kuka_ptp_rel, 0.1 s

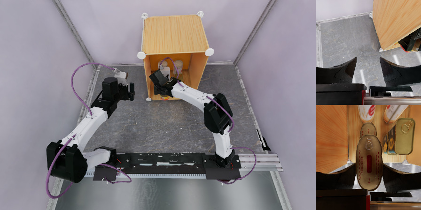R joints 44 119 100 -35 30 33, 414 2 118, 71 -1 -70, 2 -100 4, 71. L joints -13 69 49 -9 0 0, 361 221 186, 84 -20 -50, -23 -97 0, 75. Camera -108 16 857, 49 3 -87, 1 -100 -3

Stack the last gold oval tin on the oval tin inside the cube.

R: PTP_REL {A1 -0.02, A2 0.01, A3 -0.01, A4 -0.04, A5 0.06, A6 0.02}
R: GRIP(30.6)
L: GRIP(75.8)
